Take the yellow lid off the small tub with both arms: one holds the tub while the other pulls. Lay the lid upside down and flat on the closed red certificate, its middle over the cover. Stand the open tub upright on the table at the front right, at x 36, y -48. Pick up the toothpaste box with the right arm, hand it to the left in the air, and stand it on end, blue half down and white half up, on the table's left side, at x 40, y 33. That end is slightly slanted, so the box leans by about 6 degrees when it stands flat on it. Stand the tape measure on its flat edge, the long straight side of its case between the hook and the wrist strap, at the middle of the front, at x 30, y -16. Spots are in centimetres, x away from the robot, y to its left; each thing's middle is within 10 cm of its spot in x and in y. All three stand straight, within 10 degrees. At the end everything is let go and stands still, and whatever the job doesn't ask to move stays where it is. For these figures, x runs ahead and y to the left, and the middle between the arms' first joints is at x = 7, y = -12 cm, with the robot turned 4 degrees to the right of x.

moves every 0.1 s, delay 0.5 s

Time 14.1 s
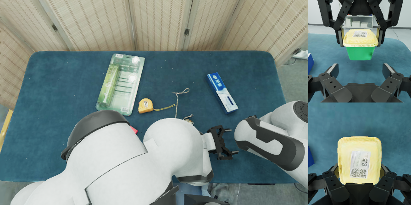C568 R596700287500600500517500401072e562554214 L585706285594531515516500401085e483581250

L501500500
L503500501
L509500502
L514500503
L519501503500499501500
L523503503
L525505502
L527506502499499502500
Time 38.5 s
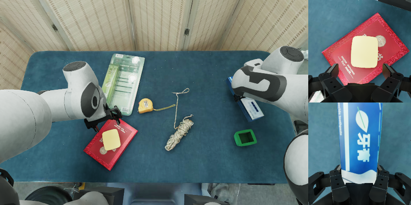C568 R600700333500600501595500532054e570565245 L447699298511594467406499467085e433556235

R501503503 L501502499
R501503503 L501502499
R501502503 L501502499
R501501503
R501500504
R501500504
R501500503
hold
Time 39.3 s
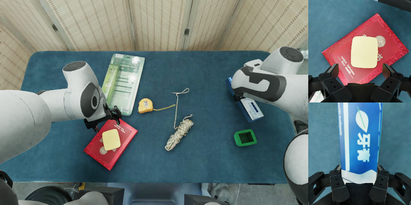C568 R600700333500600500595500532054e570565245 L447698298511594467406499467085e433556234

hold
hold
hold
R492497497498504499490 L503495502502500498500
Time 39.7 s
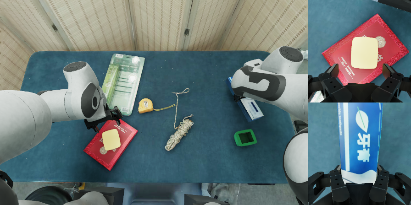C568 R600701333500600500595500532054e570566246 L447698298511594467406499467085e433556234

R485495495497509499490 L506490503504500496500
R463488489492520499490 L516474506508501490500
R444481483488529499490 L525458508512502485500
R425472477484538499490 L532442509516504479500
R415465473482544500490 L536431507519505476500
R411461470481548502490 L538426504519506473500
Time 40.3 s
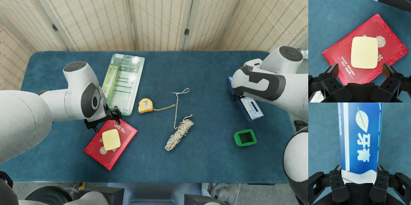C568 R600701334500600500595500530054e570566246 L447698298511594467406499467085e433555234

R410461469481551505490 L539424501518507472500
R410462469481551508490 L539424500517508471500
R411463469482552511490 L539425501517509471500
R410464469484551513490 L540427502516510471500
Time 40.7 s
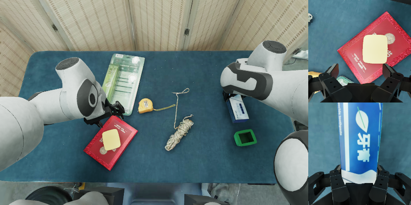C568 R585698330499599488600501501054e566565245 L453690303522595476406514469085e431554226

R410464468485551515490 L540429502515511471500
R409464465487551517490 L539441502513511474500e472508483
R408464462489551518490 L537451503511510477500e474506494
R414465462492548518490 L534472502507508484500
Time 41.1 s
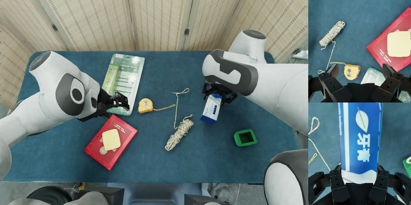C568 R558689324485595474587500452054e560562241 L464669306545589491412542478085e424554209

R421468464495546516490 L532488501505506489500
R441475468497536512490 L528500501503504493500
R459481472499528508490 L525508502503502496500
R480488479500517504490 L521513503502501498500e498498518
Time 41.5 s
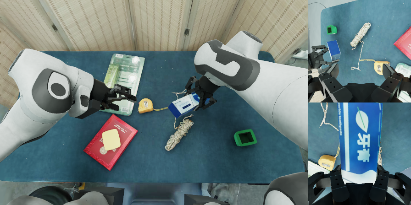C568 R531681319457587475551501414054e557559234 L475652308566576498425565493085e418556201

R492492486501510502490 L519514502e498498518
R498495490501506501490 L518513502
R499496493502504501490 L517511502
R498497494502503501490 L513508503502501498500
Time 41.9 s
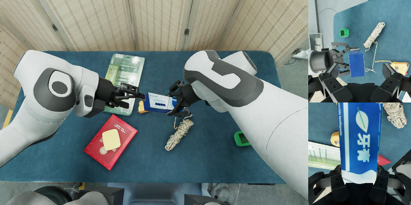C568 R508673313436576492511499401054e553555221 L484649307573568498432573499085e414557203

R498497493502503502490 L510505503502501498500
R498497493 L506502503502501498500e496500507
R499497494 L504499504502500498500e494501505
R500498497 L503497504502500498460
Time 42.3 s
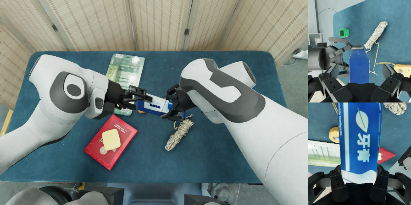C568 R505671310434575498502498400054e552554215 L489653307573568497432573499085e414556207

L502496503502501498460
L502495502502501499460
R501501502 L501495502503501499460
R500502502 L501495502502501499460
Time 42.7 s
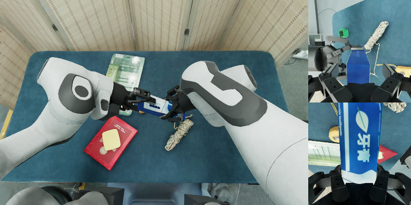C568 R504670309433575500499499400054e552554213 L491656307573568497432573499085e415556210

R500502501 L501495501502501499460
R499501502 L500498501501500499460
R499500502 L498500501500500500466
R498500502 L499500501500500499469
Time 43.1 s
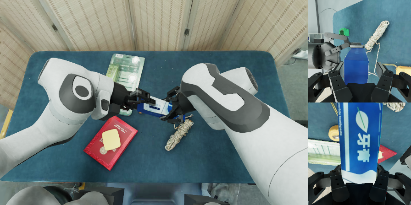C568 R504670308433574501498500400054e553554211 L492656307573568497432573499057e414556211

R498500502 L499500501500499499469
R498500502 L499500501500499499469
hold
hold
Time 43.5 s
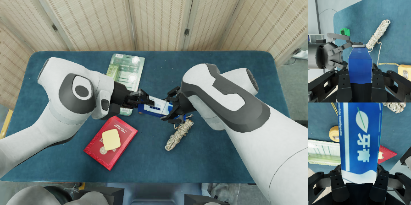C568 R504670308433575501498501400054e553554211 L492655308574567498433574501031e413556211

hold
hold
R500500499499500500531
R500500499499500500531
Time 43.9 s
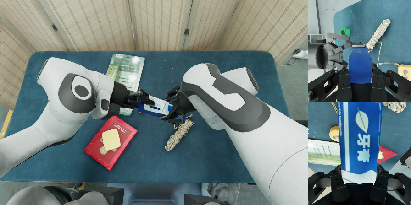C568 R504670308433575502499501400054e553554211 L492655308574567498433574501031e413556211

R500500499499500500531
R501500500499500500522
R502500500499500499513
hold
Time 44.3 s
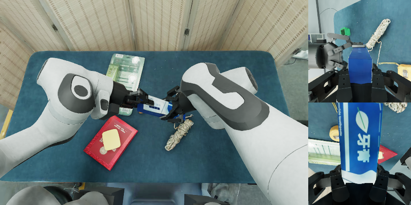C568 R504670308433574501499501400054e553554211 L492655308574567498433574501031e413556211

hold
R502501499
R502501499
hold
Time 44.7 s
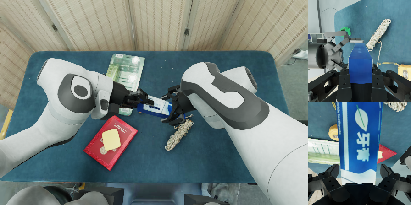C568 R504670308433574501500500400082e553554212 L492655308575566498434575500030e413556211

hold
hold
hold
R505494501 L490500500500500501490
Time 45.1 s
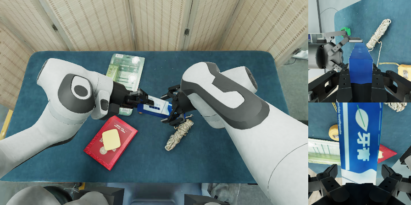C568 R504670308433574500499500400084e553554212 L492655308575566498433575500029e413556211

R510489501 L481501500
R512487506501491500500 L457502497501501505490
R511486510501483499500 L437503492501501508490
R499499520502468498500 L418501485501501513490e477513456
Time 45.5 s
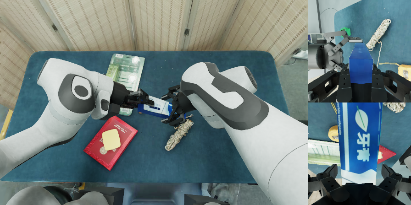C568 R504670308433575500500499400084e553554212 L492655308575567498433575500029e414556211

R486515529502456497500 L408499480501500517490e478516446
R473532538502446497500 L405497476501499519490
R465545545502441498500 L405497474501498520490
R458551549502439499500 L406499473501498521490
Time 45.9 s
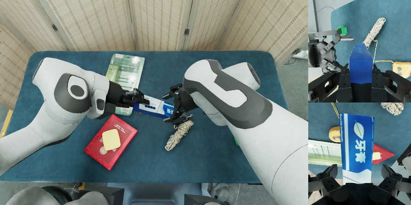C568 R506668309434575497504499400084e553554213 L486657309572570499430572501029e413556209

R455551550502438500500 L406501474501498523490
R455548550503437501500 L406502475501497524490e509515458
R455545551503437502500 L406502476501497524490e511513464
R456542550503439502500 L406503477502497524490
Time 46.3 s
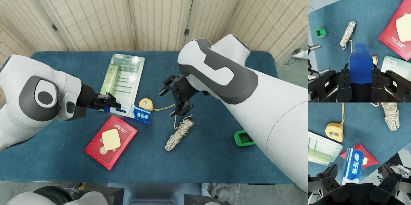C568 R506669313446580473543499410084e553557228 L458658307557582501418557504029e411559197

R457541550503440503500 L406503477502497523490
R462540542503449504500 L409504477502497522490
R466539534502458504500 L413505479502497521490e509506486
R475535520501472504500 L432505485502498516490e502505490
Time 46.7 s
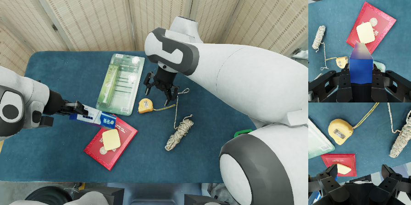C568 R497683324474582449587497451084e547573256 L428659301535593505407535505029e414562185

R483530509500483505500 L450504489502499512490
R488520503499490505500 L473503495501499507490
R491512501500494505500 L486502498501500504490
R490504502501495504500 L494502499e490505495
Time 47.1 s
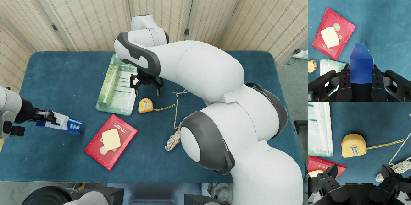C568 R489696335506584446600496505084e536593272 L399660295511599508401511502029e419564179

R489499503502496504500 L496502499e490505495
R488498504502496505500 L497502499
R488497504502497505500
R488497503502497505500
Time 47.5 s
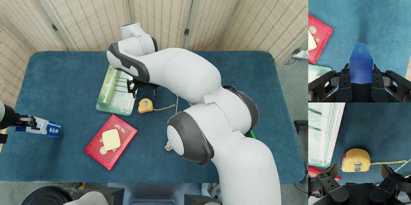C568 R486706337514584447598496521084e531604276 L385660292499600509400499501029e420565177

R488498503502497505500
R488497502501497504500
R490497500500498503500
R494498500
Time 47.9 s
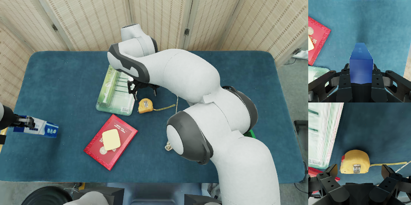C568 R487707337515583447598496522084e531605277 L383661292498600509400497501029e420565176

R497499499
hold
hold
hold
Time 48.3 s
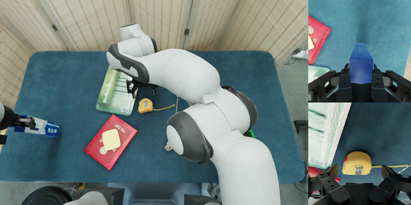C568 R485707338514585449597499524084e531605277 L384661292498599510400498501029e418566175

hold
hold
hold
hold
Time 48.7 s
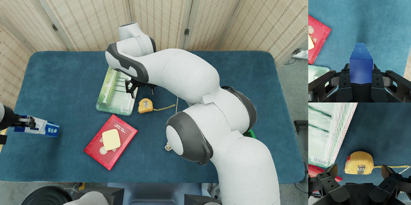C568 R484707338513585449597500525084e530604277 L384661292498599510400498501029e418566175

R501500498
R502500495500501499500 L499503500
R502500493 L499506500
R503505489 L500514500e491500504
R504510485501502499500 L500521500e489498507
R505514484 L501527502
R506515483 L502529504
R507513483 L502526505
R507511484 L501523505
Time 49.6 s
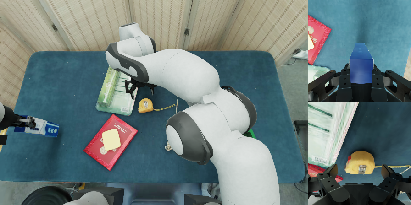C568 R483707338513584448597501524084e530605277 L384661292498599510400498501029e418566175

R507508485 L500518505
R507507486 L499514504e492496512
R507503488 L499510504e491498509
R506501490 L499507504
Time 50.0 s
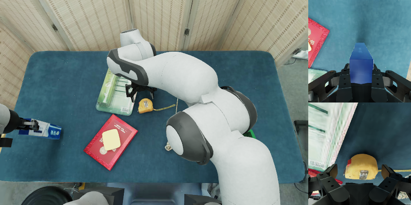C568 R483713335512584448597501524084e530604277 L384668291498600510400498501029e415566176

R505497492 L500505504
R504496493 L500503504
R504495494501502499460 L500503504500500500540
R504495494501502499460 L500503504500500500540
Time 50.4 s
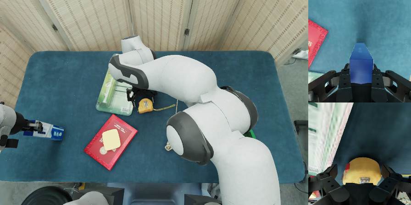C568 R484717332513584448597501525084e531604276 L384673291498600509400498501029e415564179

R503496494501502500460 L500503504500500500540
R501498492500502500460 L499503503500499500540
R501499492500502500460 L499502502500499500538
R501498494500501500460 L498501501500500500529
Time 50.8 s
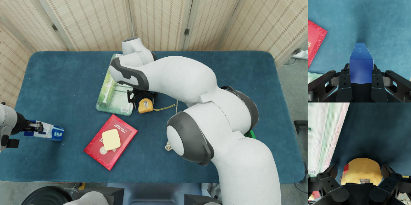C568 R485718331513584448597500525082e531603276 L384673291498600509400498501029e413565180

R501498496500501500460 L498500500500500501520
R501499498 L499500500500500500511
hold
R501498502
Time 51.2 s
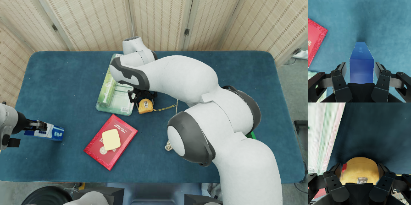C568 R485718331513585448597500524069e531602276 L384674292498600510400498501060e413564180

R500498502
R500499502
R500499502
R500499502
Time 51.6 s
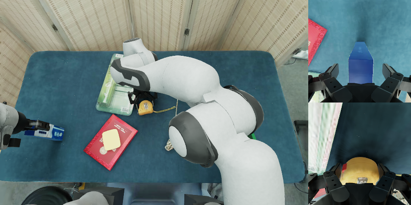C568 R485718329512585448597500523069e532601275 L384674292498600510400498501085e413564181

R500499502
R500499502
R500491502 L500494499
R500483502 L500489499
R500467501 L501475497
R501453500 L503463495
R502452498 L505451494
R502456496 L506445494
R503472495 L506452493e499519470
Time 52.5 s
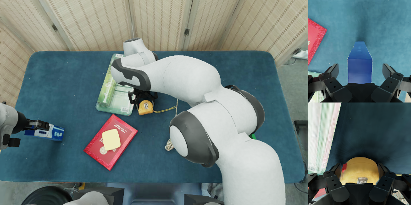C568 R485717329512585448597500523069e532600275 L384674292498599510400498500085e413564180

R502486493 L506462493e498517476
R502496492 L506477493
R502501492497500499490 L508488494
R502501493497501499490 L509494495
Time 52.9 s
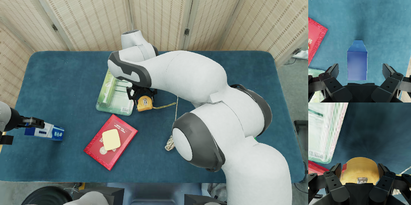C568 R485706331512586450597500523069e533596273 L383666293497600509400497500085e413566177

R501500494 L509496496
R501499496 L509496496
R500499498 L509496496
L507496497
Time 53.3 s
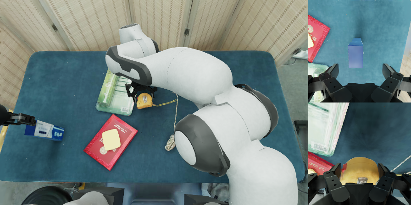C568 R485701331512586451597500523069e534593271 L382655292496599511400496500085e413570171

L504497498
L502498499
hold
hold
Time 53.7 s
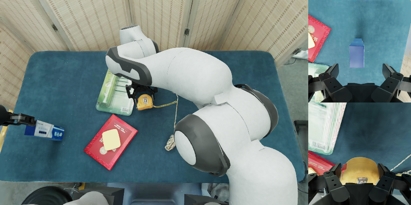C568 R485701330512585449597499523069e534593271 L383655291497599510400497500085e413570170

hold
hold
hold
R501499498503503501490
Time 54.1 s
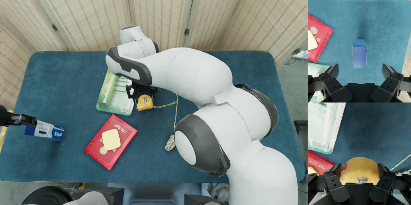C568 R486701329512585448597500522069e534593271 L384654291498600510400498501085e413571170

R501498495507507501490
R503495486515518502490
R507491476523526501490
R513486464530535499490
R519481453534539496490
R523479445536542491490
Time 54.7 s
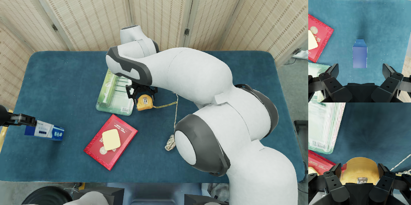C568 R485701329511585448598500521069e534591270 L384654291498600510400498501085e413571169

R527482438535542488490
R524488446526530490490
R520489455524526489490
R515490470519520492490
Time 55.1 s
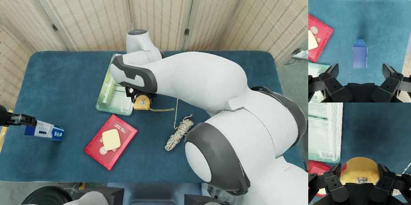C568 R483700329498594466600500494069e537580262 L384654291498600510400498501085e413571169

R514490475520522490490
R510491479518519492490
R508494476519522488490
R505495478516518490490
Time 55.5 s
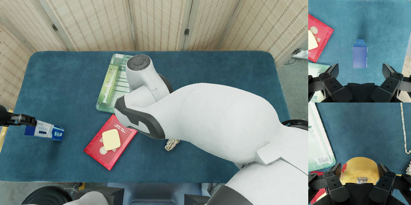C568 R487696316502600494589496455069e539564241 L384654291498600510400498501085e413571169

R507497473517523486490
R507497478514519488490
R509499474515525482490
R510502469516530477490
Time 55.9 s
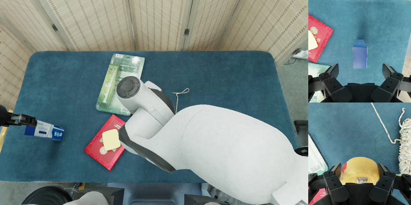C568 R491694309514599509576495435069e540560232 L384654291498600509400498501085e413571170

R510504465516536471490
R504509464514538467490
R501514466510539465490
R500519467505541464490
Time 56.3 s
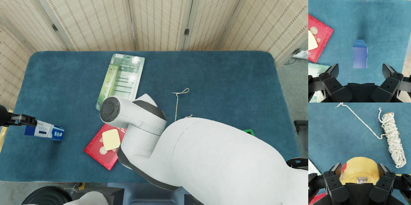C568 R493694303531594517557496418069e538559229 L384654291498600509400498501085e413571170

R499523472501538468490
R498526477499534471490
R497528487498524479490
R496528494498515485490
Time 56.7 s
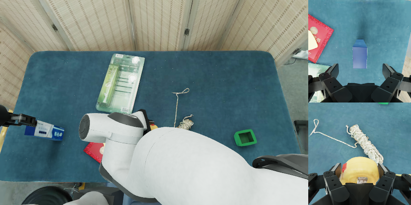C568 R498692291562578512522498402069e531562231 L384654291498600509400498501085e413571170

R495527499499507491490
R495525500500503495490
R495522500500501497490
R495521500
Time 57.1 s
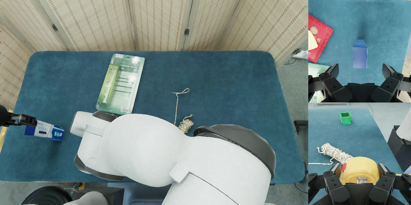C568 R500695280582555485483498401069e517574243 L384654291498600509400498501085e413571170

R496519501
R496519501
R497518502
R497517502
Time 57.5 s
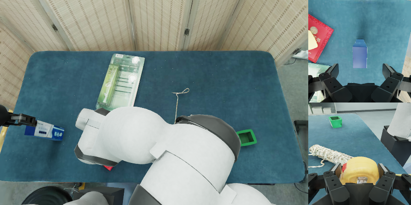C568 R500703279585547475473499404069e511584250 L384654291498600510400498501085e413571170

R496515502
R496514502
R496512502
R496510502
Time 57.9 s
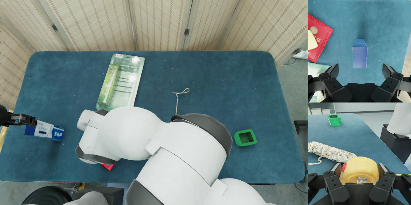C568 R500707278585546474472499404069e509587251 L384654291498600510400498501085e413571170

R497509502502498501516
R497509502502498501516
R498508502501498501516
R499506501501499500509
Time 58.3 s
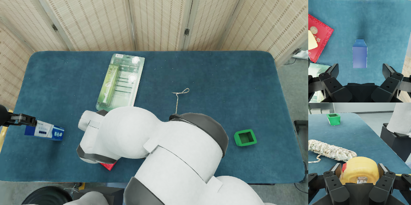C568 R500709278585545474472498404069e508588252 L384654291498600510400498501085e413571170

R500505502
R500503502
R500502502
hold
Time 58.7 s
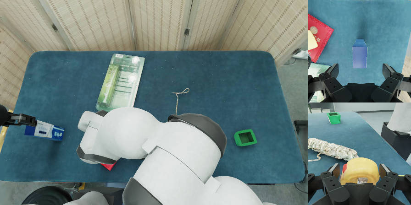C568 R499710279585546475472499404080e508589252 L384654291498600510400498501085e413571170

hold
hold
hold
R498497501
